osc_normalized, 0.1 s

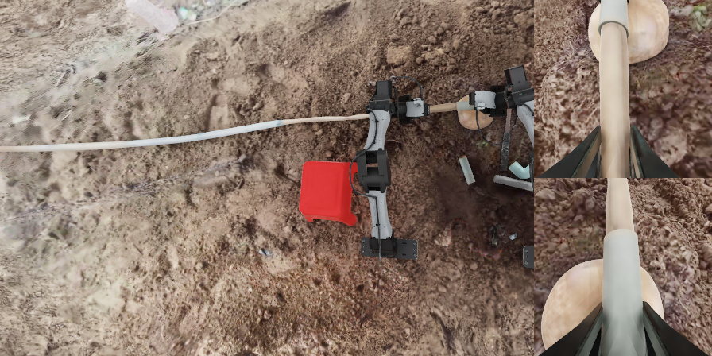R 512 -30 69, 11 71 -70, 98 2 17, 31. L 504 149 67, 15 -73 -66, -98 -3 -18, 24. Camera 23 -21 1811, 12 40 -91, 6 -91 -40

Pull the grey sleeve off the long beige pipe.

[0.000, 0.000, 0.000, 0.000, 0.000, 0.000, 1.00, -0.002, 0.001, -0.003, 0.000, 0.000, 0.000, 1.00]
